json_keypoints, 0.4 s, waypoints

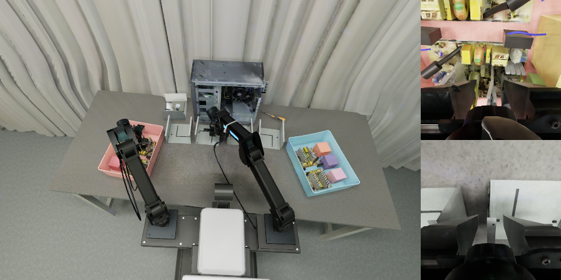R 496 16 55, 20 -2 -98, 5 100 -1, 34. L 428 463 33, 26 -7 -96, 18 98 -2, 38. Camera -188 37 1146, 51 2 -86, 4 -100 0
{"right": {"points": [471.1, 18.7, 172.4, 494.3, -10.7, 55.2, 497.0, 43.6, 54.8]}, "left": {"points": [396.8, 471.2, 148.3, 433.0, 492.1, 32.0, 422.5, 434.5, 33.2]}}

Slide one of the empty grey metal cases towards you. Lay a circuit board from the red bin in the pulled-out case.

{"right": {"points": [471.7, 17.7, 167.9, 495.9, 5.4, 50.5, 496.9, 25.4, 50.4]}, "left": {"points": [396.9, 470.0, 145.4, 430.7, 472.9, 29.8, 427.0, 453.2, 30.0]}}
